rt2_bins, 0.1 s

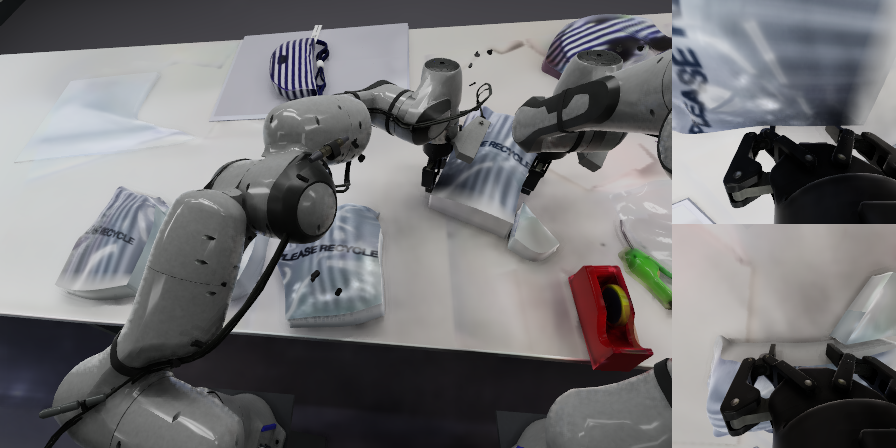R 607 -348 47, -2 3 -100, -86 51 3, 88. L 637 -117 17, -7 -6 -100, -91 41 5, 88. Camera -6 -7 838, 51 16 -84, 9 -99 -13

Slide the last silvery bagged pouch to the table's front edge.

0 122 132 129 128 128 131 1 120 131 129 129 127 131 4
